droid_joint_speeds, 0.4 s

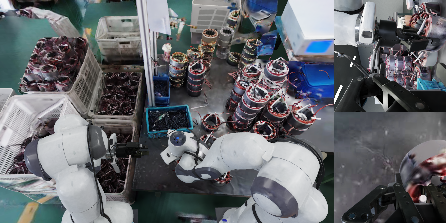R joints 44 -2 0 -154 -18 153 -108, 317 -22 94, 14 -5 -99, -24 -97 2, 26. L joints 2 13 17 -153 -73 82 76, 329 144 189, 0 -100 0, 0 0 -100, 80. Camera -99 47 1163, 57 -1 -82, -2 -100 -1

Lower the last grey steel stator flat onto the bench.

[-0.05, 0.32, -0.22, 0.46, 0.89, -0.71, -0.95, 1.00, 0.00, 0.00, 0.00, 0.00, 0.00, 0.00, 0.00, 0.09]
